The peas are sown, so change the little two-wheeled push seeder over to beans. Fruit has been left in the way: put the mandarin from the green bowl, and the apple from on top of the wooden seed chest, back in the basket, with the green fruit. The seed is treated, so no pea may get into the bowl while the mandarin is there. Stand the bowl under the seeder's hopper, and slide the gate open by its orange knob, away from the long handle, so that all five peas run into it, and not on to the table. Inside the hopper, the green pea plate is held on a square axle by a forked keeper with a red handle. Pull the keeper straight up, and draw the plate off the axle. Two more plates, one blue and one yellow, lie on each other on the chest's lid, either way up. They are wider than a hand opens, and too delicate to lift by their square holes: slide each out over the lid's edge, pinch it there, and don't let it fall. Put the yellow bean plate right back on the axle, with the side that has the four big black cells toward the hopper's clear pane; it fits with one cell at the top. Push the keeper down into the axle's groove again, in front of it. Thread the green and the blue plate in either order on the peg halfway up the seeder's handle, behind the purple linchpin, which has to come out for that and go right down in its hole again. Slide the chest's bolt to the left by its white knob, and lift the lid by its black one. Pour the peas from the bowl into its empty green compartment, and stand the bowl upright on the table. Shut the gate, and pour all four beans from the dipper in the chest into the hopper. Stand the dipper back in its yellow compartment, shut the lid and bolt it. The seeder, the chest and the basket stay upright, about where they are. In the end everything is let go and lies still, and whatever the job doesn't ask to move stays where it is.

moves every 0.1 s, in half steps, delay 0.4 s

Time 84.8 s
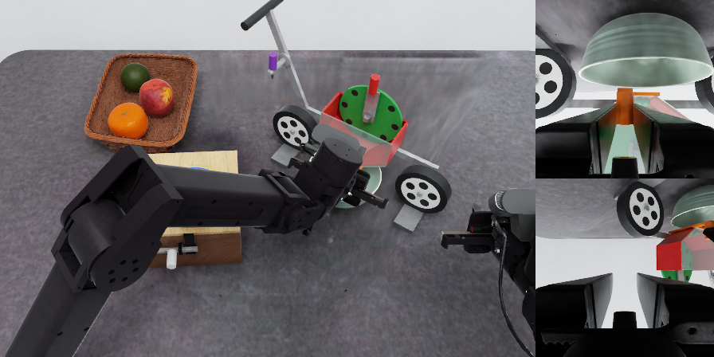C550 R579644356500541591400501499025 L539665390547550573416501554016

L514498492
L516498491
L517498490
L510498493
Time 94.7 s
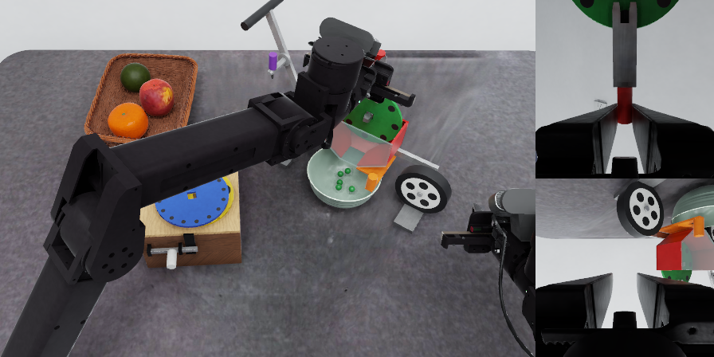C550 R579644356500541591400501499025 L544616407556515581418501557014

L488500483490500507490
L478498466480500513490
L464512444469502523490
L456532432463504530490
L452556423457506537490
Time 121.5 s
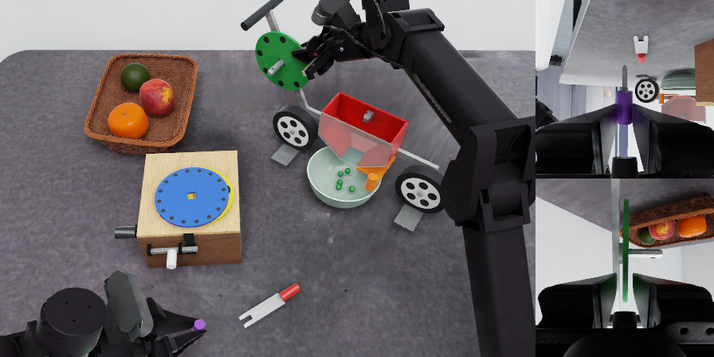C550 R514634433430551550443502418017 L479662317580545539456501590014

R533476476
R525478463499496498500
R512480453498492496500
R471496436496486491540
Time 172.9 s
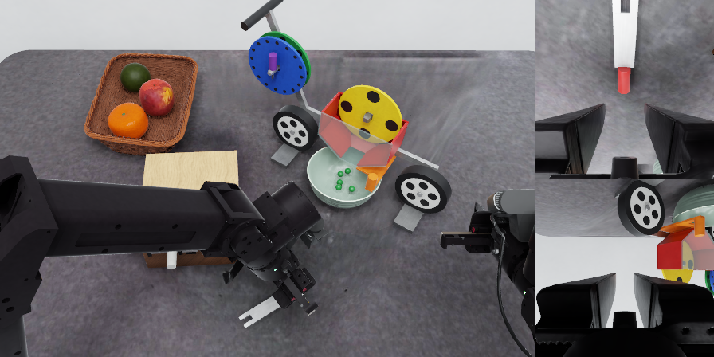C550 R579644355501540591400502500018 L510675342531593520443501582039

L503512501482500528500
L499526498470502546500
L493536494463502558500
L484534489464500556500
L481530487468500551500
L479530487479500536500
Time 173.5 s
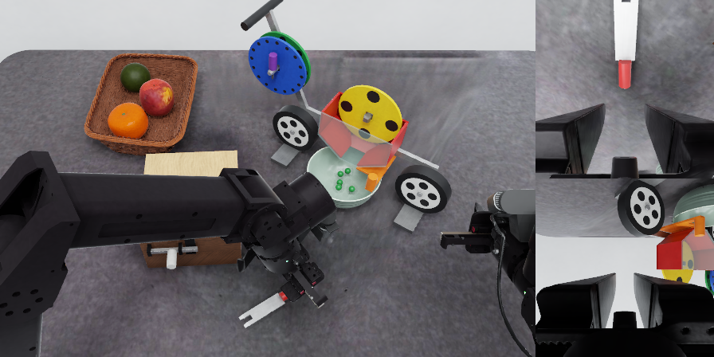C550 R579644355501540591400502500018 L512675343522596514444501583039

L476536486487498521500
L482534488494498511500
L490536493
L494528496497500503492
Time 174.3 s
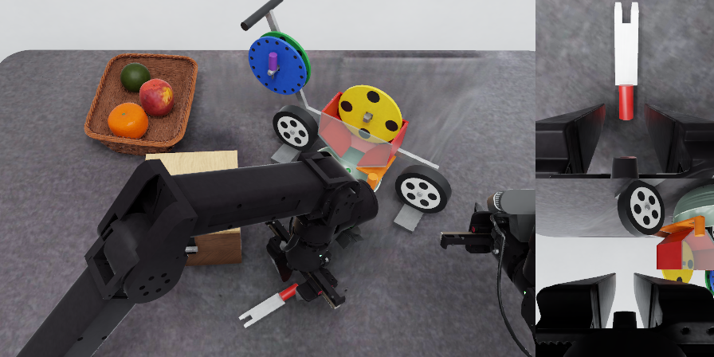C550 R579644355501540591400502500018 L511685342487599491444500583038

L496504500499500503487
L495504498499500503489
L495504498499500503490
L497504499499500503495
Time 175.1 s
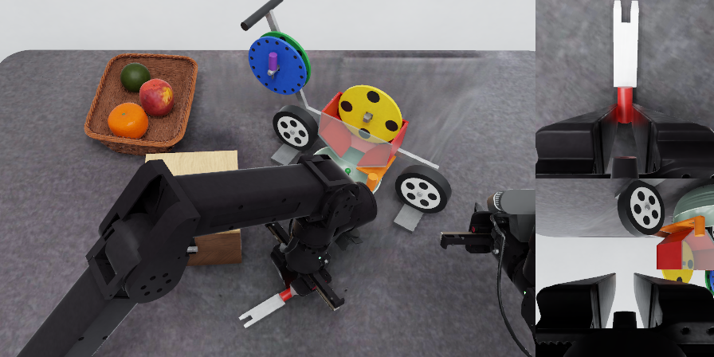C550 R579644355501540591400502500018 L511686342487599491444500583013

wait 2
L499478498
L499456498
L508434512508496492490
L519422527516494482490
L532410552531490466490
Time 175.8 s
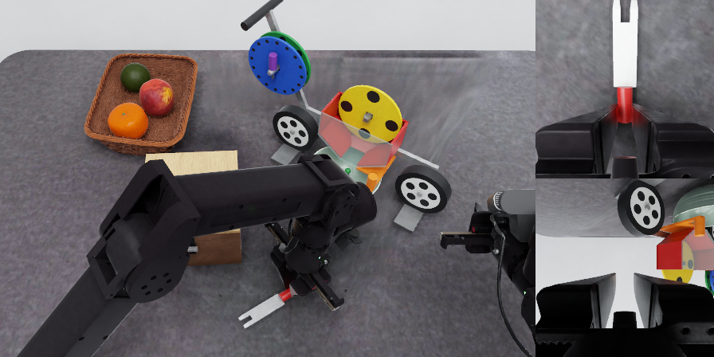C550 R579644355501540591400502500018 L510686342486599491444500583013

L542406569540486458490
L548400579545484454490
L549394581547486453490
L548390579546486455490
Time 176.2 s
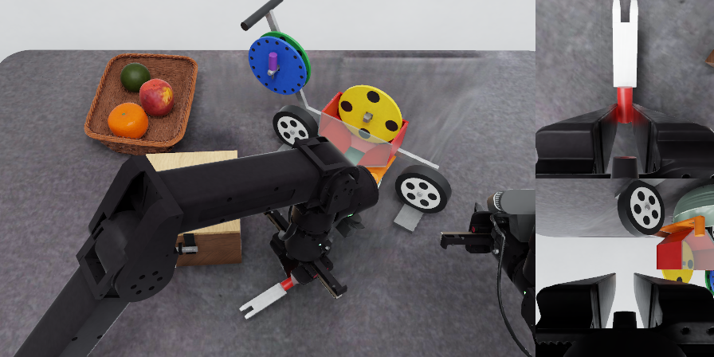C550 R579644355501540591400502500018 L511676344492600495442500582013

L551384580545486454490
L548382579545486454490
L547380580547488453490
L549378581548488455490
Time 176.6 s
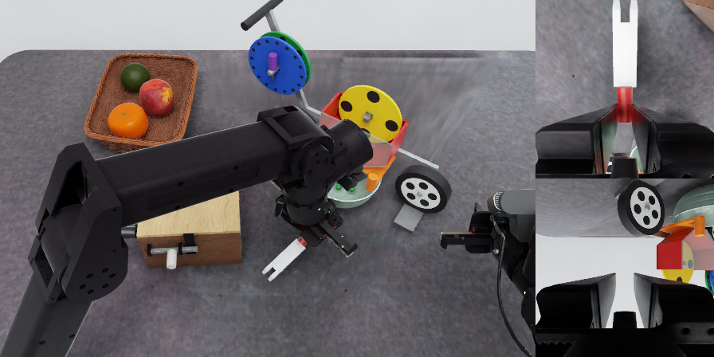C550 R579644355501540591400502500018 L518660357517596520435495576013

L549378581547488453490
L549378581549488452490
L550376583550488451490
L551382585554488450490
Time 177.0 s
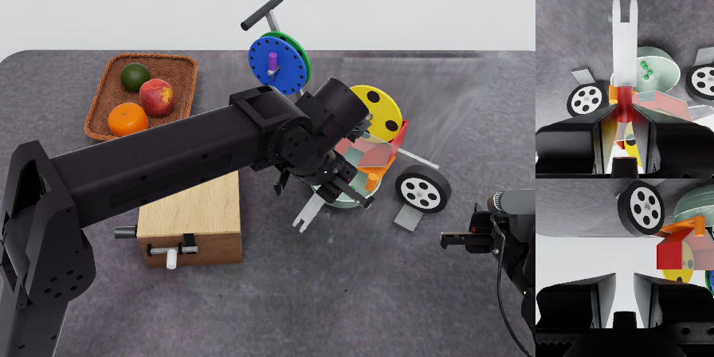C550 R579644355501540591400502500018 L526643370537581545428494569013

L554392586554488450490
L548414577549490454490
L542426569545490458490
L529446555534494469490
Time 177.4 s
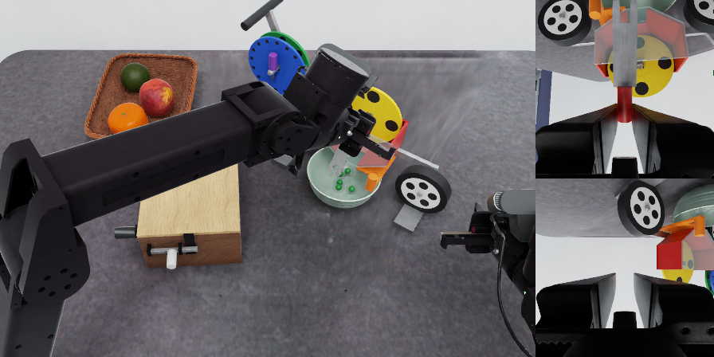C550 R579644355501540591400502500018 L535626385552553567422497563013

L515468544523496479490
L504484529514498487490
L500490520511500491490
L499492512508500494490
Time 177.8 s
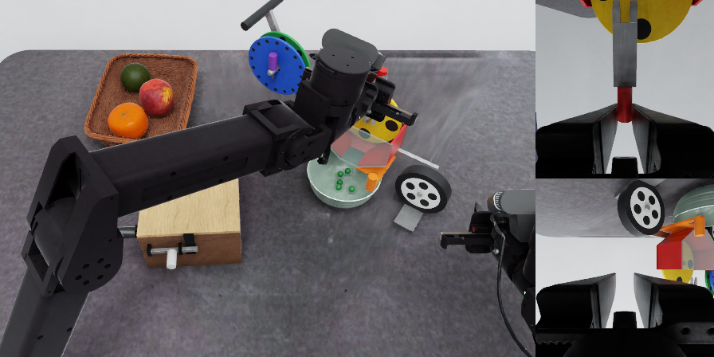C550 R579644355501540591400502500018 L544618399556521580418500558014

L499494507506500495490
L498494505506500495490
L498492505506502493490
L500484504506502493490
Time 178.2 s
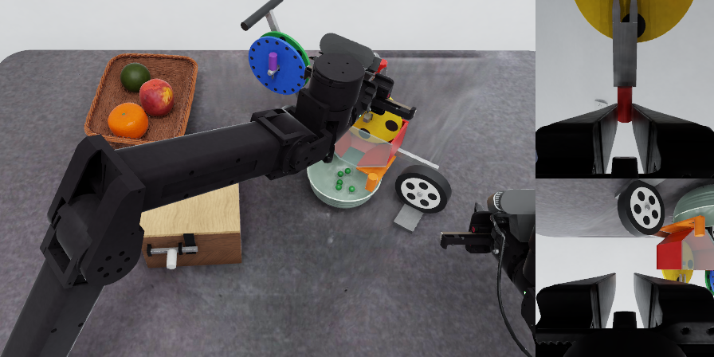C550 R579644355501540591400502500018 L545620404556514582417501556014

L501476502506500495490
L502474499506500495490
L504474498506500495490
L504474498506500493490
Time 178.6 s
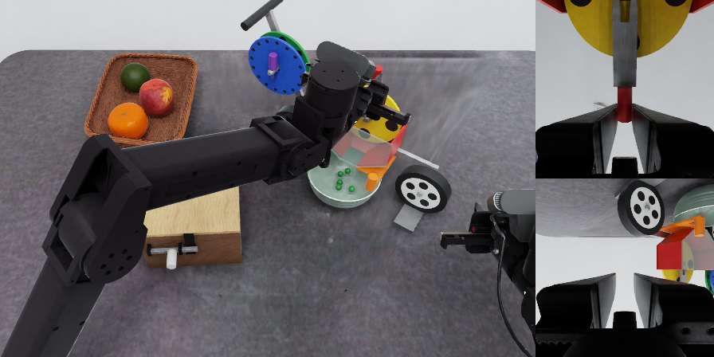C550 R579644355501540591400502500018 L544624406556514582417501556014

L504474498506500495490
L502480499
L500486500
L500492500
L500494500
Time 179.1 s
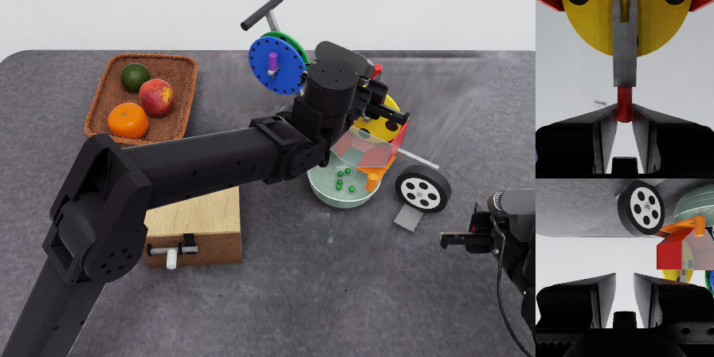C550 R579644355501540591400502500018 L544623406556512582417501556014

hold
hold
hold
L497504503497500499490
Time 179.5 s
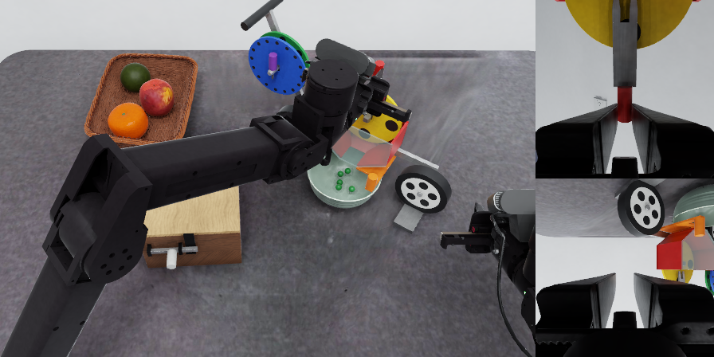C550 R579644355501540591400502500018 L544621406556510582417501556014

L496508506
L500510509
L501512513496502502490
L503514507
L502514504
L499514498
L497516493
L498518495
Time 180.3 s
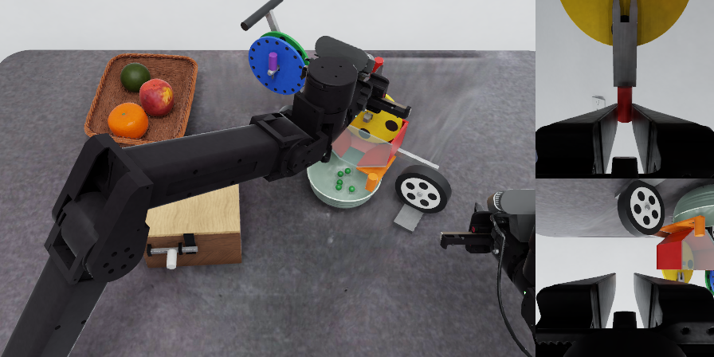C550 R579644355501540591400502500018 L544621407556510582417501556014

L498510496
L501510497
L502516499
L502520499
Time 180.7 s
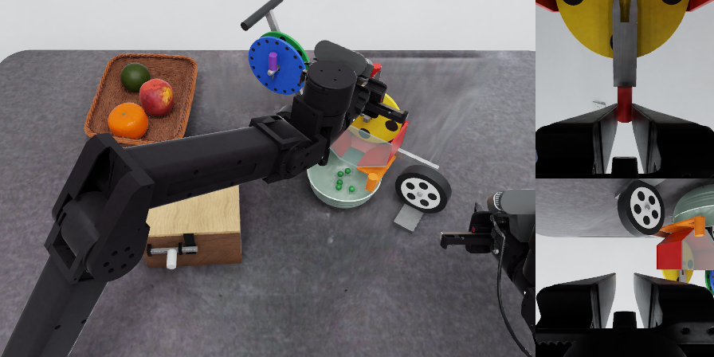C550 R579644355501540591400502500018 L544624407556512582417500556014

L503524501
L503526501
L503532501
L503536503
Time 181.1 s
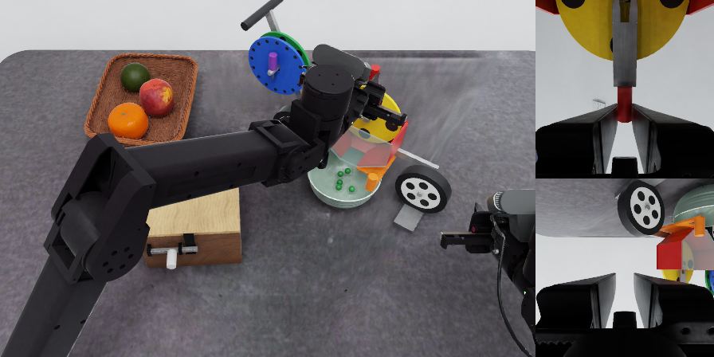C550 R579644355501540591400502500018 L543624407556510582417501556014

L503538501495502502490
L503532501495500502490
L501520502
L501516502
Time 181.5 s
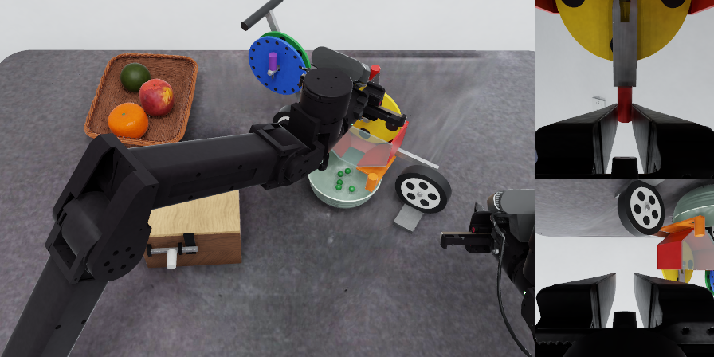C550 R579644355501540591400502500018 L544625407556508582417501556014

L500514500
L500514500
L500512500
L500512500
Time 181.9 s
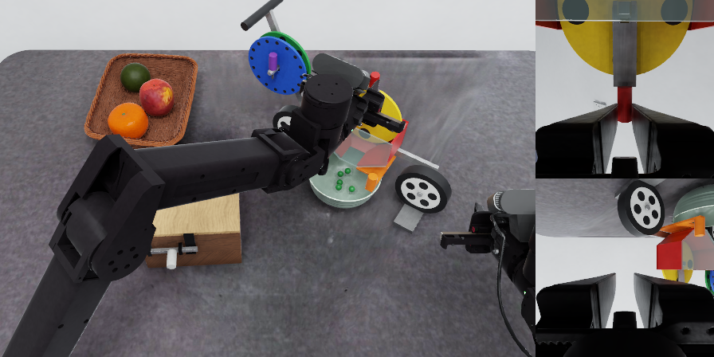C550 R579644355501540591400502500018 L544628407556510582418501557014

L500510500
L500510500
L500508500
L500506500
L500506500
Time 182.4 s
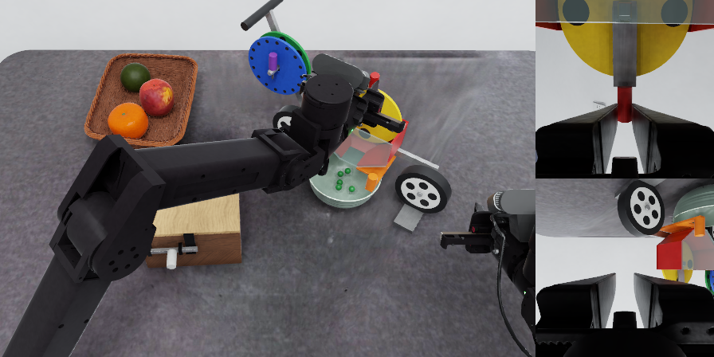C550 R579644355501540591400502500018 L544628407556510582417502556014

L500504500
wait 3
L500502500499500503523
L500502500499500503523
L500500500500500500517
L500486500
L500484500505500496500
L500488500
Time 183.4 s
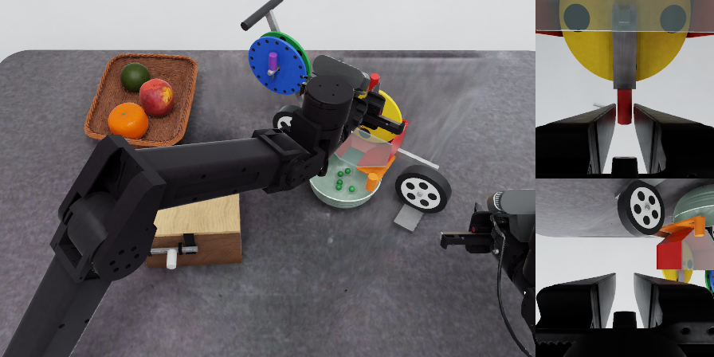C550 R579644355501540591400502500018 L544630407556513582417501556025

L500490500
L489492485
L477492469
L470488458
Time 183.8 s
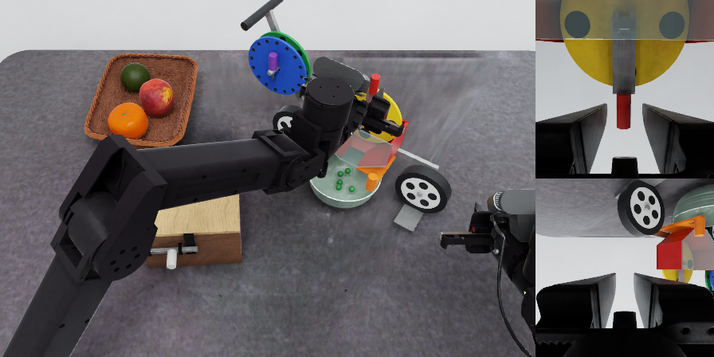C550 R579644355501540591400502500018 L544630407556513582417502556035

L470486457499498498500
L452502451490488502505
L434516446482482504505
L414528435475474507500
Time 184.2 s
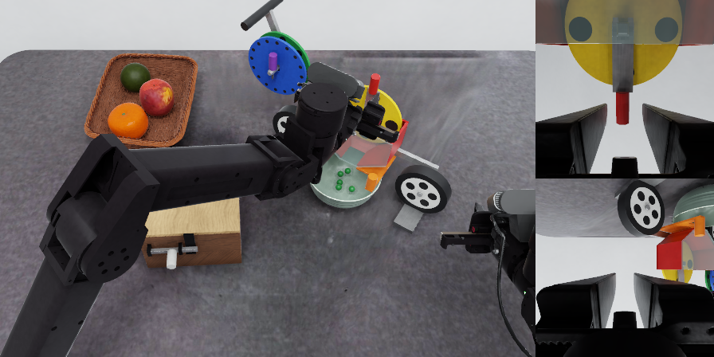C550 R579644355501540591400502500018 L541631403556513582418501557035

L404536427471472509500
L399538420469470509500
L398538419469470509500
L397538417471470509500
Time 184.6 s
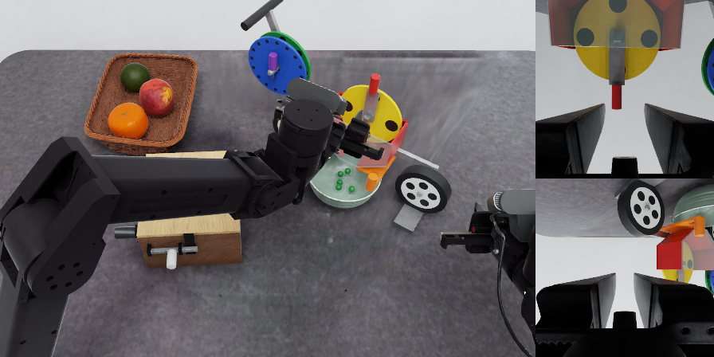C550 R579644355501540591400502500018 L531632393550520584414503551039

L396538415471470509500
L394540414471470509500
L393542412473470508500
L392542415473472508500
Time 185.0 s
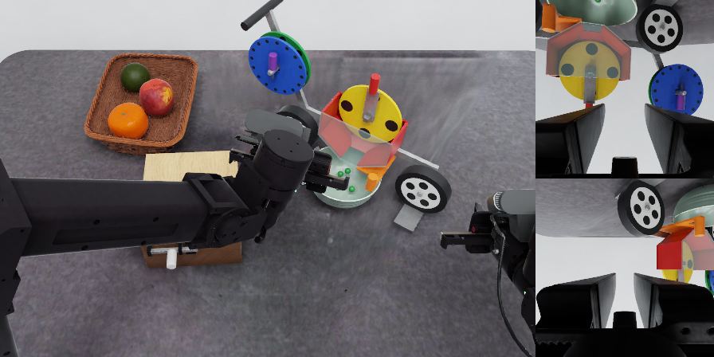C550 R579644355501540591400502500018 L513638377534539586406506534039

L392542415473472508500
L390546420474472510500
L390552424475472509500
L400554444476476506500
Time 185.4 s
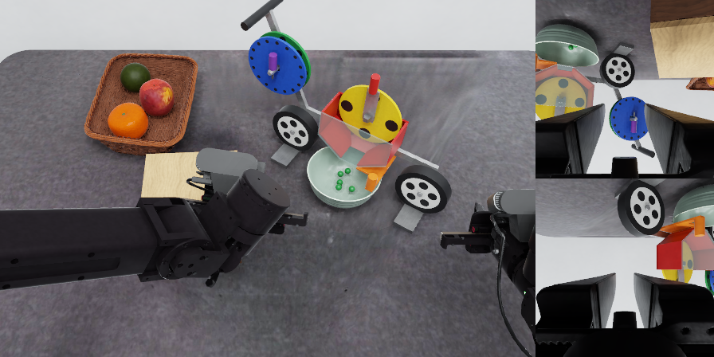C550 R579644355501540591400502500018 L494646360518556581402506517039

L415552461480480505500
L441544480486486502500
L458534495489492500500
L478516501496496500500
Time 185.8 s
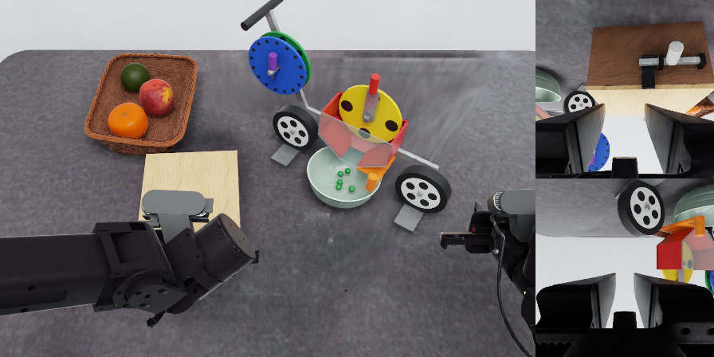C550 R579644355501540591400502500018 L475655346503570572400502501039

L494502501
hold
hold
L496498502
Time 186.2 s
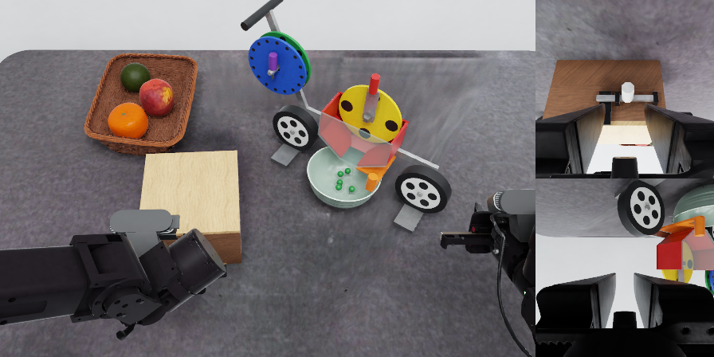C550 R579644355501540591400502500018 L464663342496576565400501493039

L496498502
L496498500
L496498500
hold
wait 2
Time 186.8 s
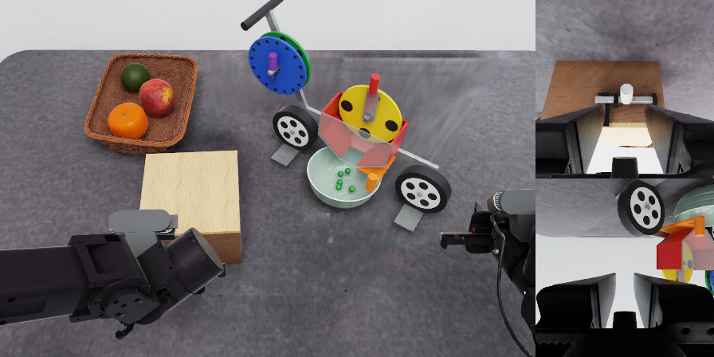C550 R579644355501540591400502500018 L464663342496576564400502493039

L497510512
L496522521
L501526526
L506526524
L507524521
L507524521
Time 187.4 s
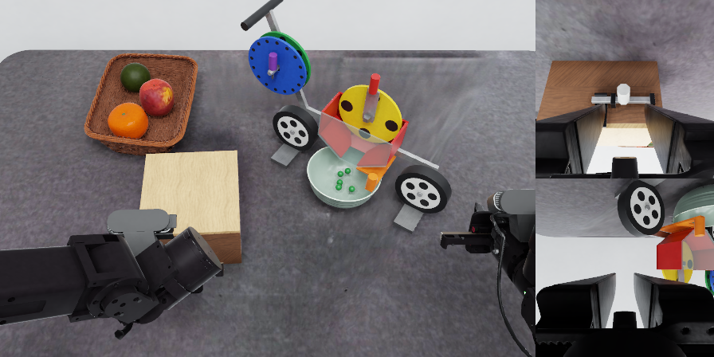C550 R579644355501540591400502500018 L463665343495576565400500492039

L508514512498502496460
L509506505498502496460
L507502501499502498474
L504502500499502498487
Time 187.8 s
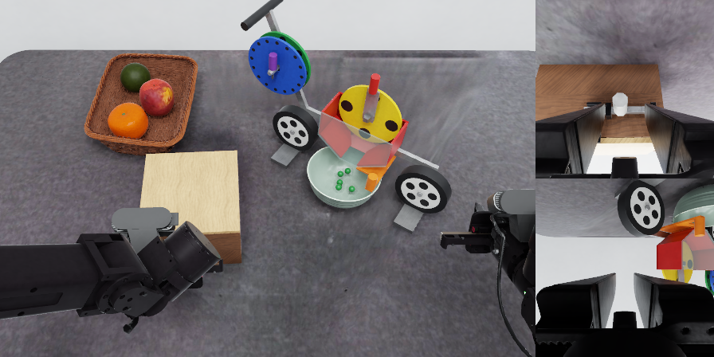C550 R579644355501540591400502500018 L462669348494576565400499492039

L504502500499502498487
L504502500499500498487
L496502500
L486502498
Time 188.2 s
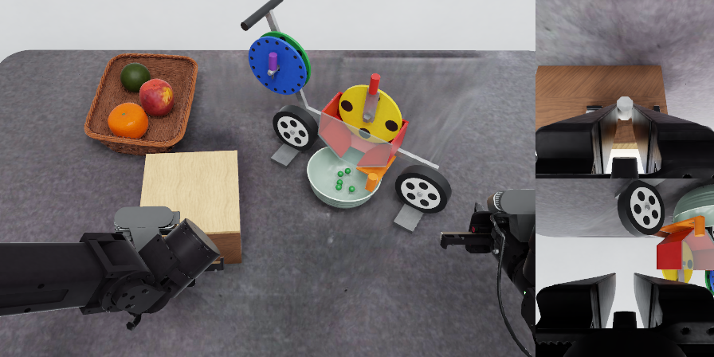C550 R579644355501540591400502500018 L462670349495576565400500492014

L487502499
L484502498
L484502498
L482502499
L484502498
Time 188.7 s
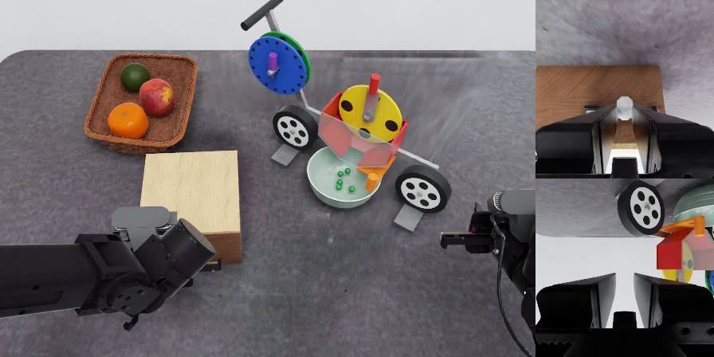C550 R579644355501540591400502500018 L462670349496576565400501493014

L482502499
L484502498
L488502499
L494502501
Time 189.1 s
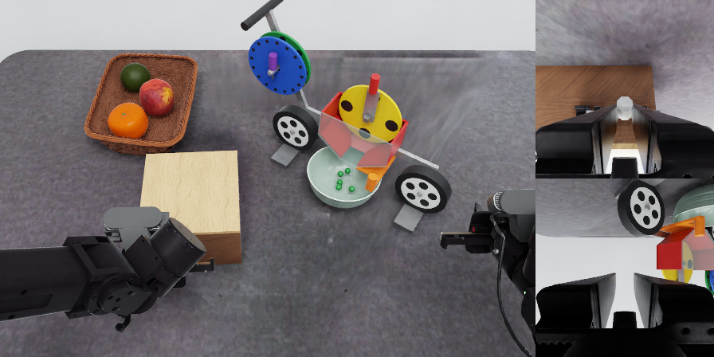C550 R579644355501540591400502500018 L459670349496576565400501493014

L496502500500500500527
L496502500500498500527
L496500500499498503520
hold
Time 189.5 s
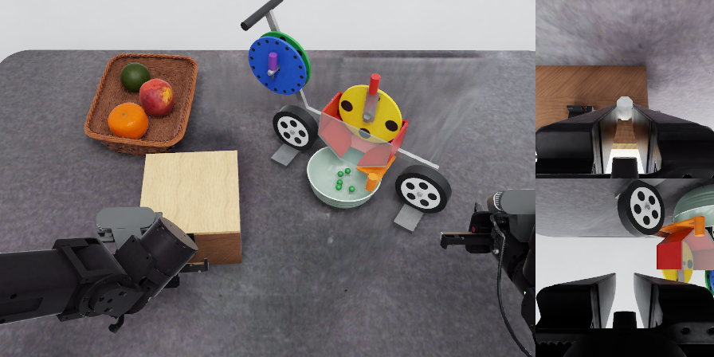C550 R579644355501540591400502500018 L457670348496576565400501493014

hold
hold
hold
hold
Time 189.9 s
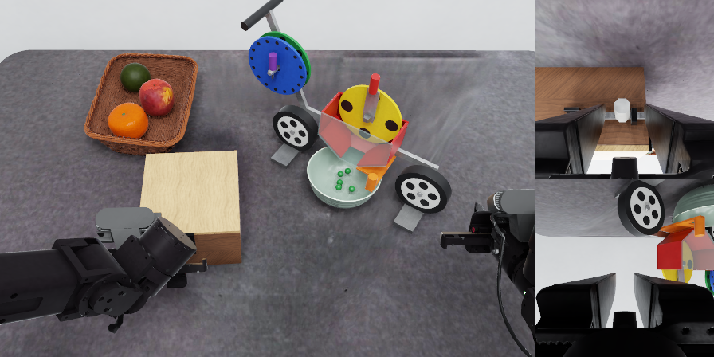C550 R579644355501540591400502500018 L457671348496576564400501493039

hold
hold
hold
L500484485
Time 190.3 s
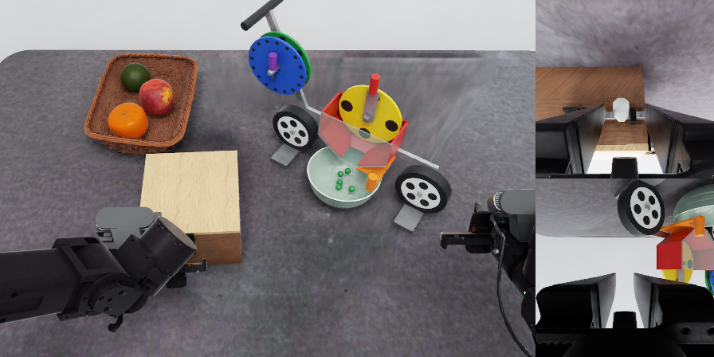C550 R579644355501540591400502500018 L456671348495576564400500493039

L502468471
L494458472501508502500
L485458476499518507500
L473460493498540516505
L466464507498560525505
L467472515500574535500
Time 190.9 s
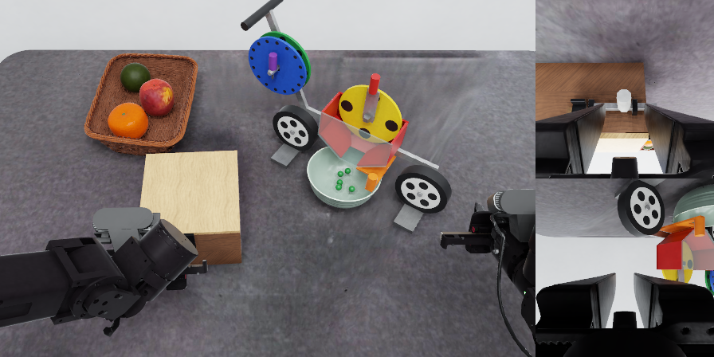C550 R579644355501540591400502500018 L457666345496576565400501494039

L475480513503580540500
L482492514506586548500
L488498516508588551500
L492506517509592555500
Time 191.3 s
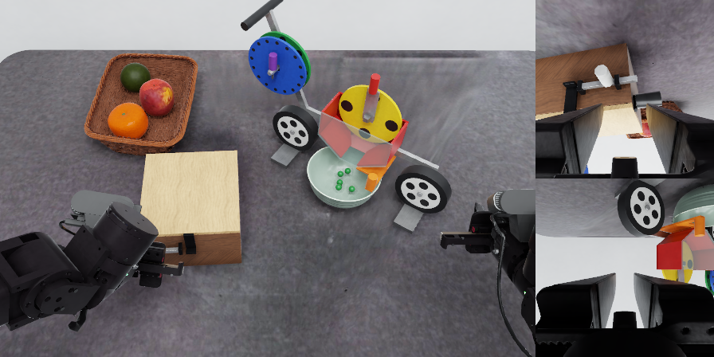C550 R579644355501540591400502500018 L451658346504575566402491516043

L495508518509592555500
L497506517509586549500
L497502517510580542500
L500498515509564529500
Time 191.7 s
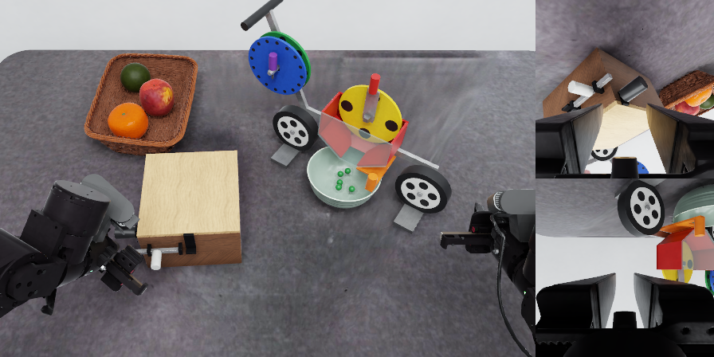C550 R579644355501540591400502500018 L445657348512577563428464559043

L505496511507550521500
L509496505506530508500
L512496501503516501500
L511496500500508496500
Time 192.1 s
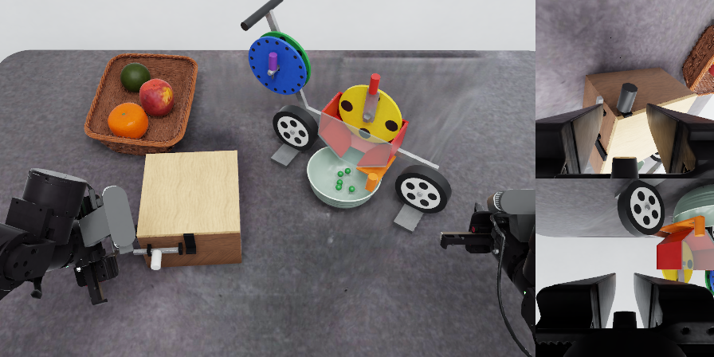C550 R579644355501540591400502500018 L441659351517579558476446581043

L511496500500506496500
L511498500499504494500
L510498498500504496500
L508498499
